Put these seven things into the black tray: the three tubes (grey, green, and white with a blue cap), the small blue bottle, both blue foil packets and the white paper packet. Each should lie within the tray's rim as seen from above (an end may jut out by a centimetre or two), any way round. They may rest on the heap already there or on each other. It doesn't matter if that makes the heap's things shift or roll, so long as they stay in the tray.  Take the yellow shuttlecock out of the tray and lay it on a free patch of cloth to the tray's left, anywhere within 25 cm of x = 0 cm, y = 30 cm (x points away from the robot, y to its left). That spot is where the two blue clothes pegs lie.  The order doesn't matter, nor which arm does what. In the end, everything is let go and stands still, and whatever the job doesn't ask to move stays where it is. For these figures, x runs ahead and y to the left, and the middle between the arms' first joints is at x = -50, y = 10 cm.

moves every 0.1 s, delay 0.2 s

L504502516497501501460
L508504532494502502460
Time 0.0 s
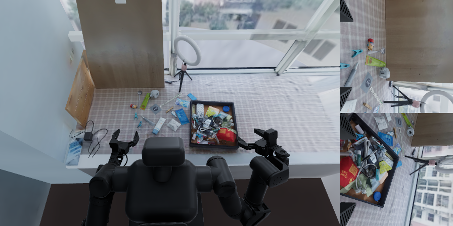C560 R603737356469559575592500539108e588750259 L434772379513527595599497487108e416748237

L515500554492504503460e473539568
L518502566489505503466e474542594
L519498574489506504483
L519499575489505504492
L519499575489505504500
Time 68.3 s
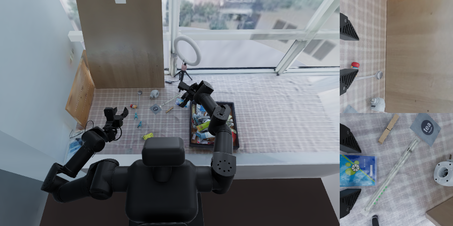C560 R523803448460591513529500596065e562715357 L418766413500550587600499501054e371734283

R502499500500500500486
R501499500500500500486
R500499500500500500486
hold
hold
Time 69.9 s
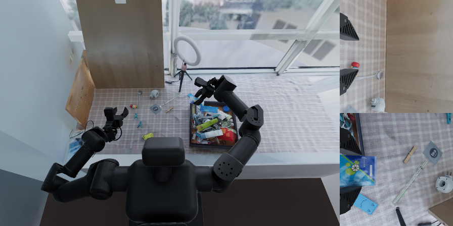C560 R550777434459591510520499598059e598702345 L418766413500550587600499501054e371734283

R536518482499498499490
R524520487
R517520491
R510515494
R507510496500499500490
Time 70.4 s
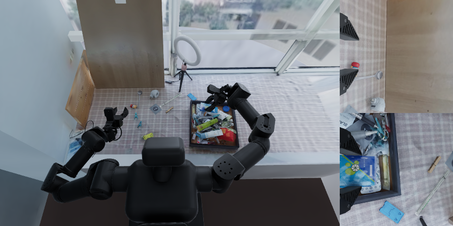C560 R567784425459591507516499599059e607703336 L418766413500550587600499501054e371734283

R504505499500499500518
R503503500500500500518
R500502500500500500515
R500501499500500500507
hold
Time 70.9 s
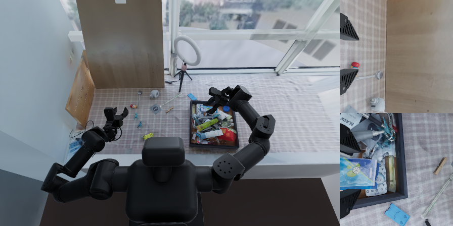C560 R569788424458591507516499599074e607704335 L418766413500550587600499501054e371734283

hold
hold
hold
R500487500
R500472500
R503456499
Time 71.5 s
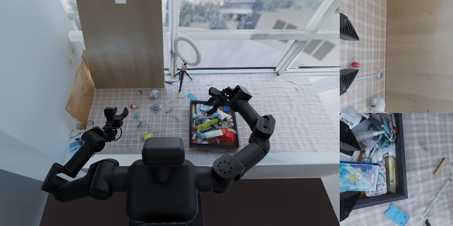C560 R569787424459591507516500599076e608703335 L418766413500550587600499501054e371734283

R505449497
R509454495
R510462493
R510473492
R509479493
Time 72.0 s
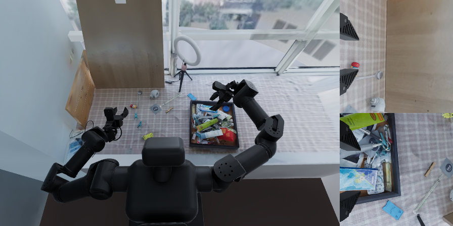C560 R572768420459591506516500599076e613697330 L418766413500550587600499501054e371734283

R506487495
R504491498
R502495500
R501496501
R500497501
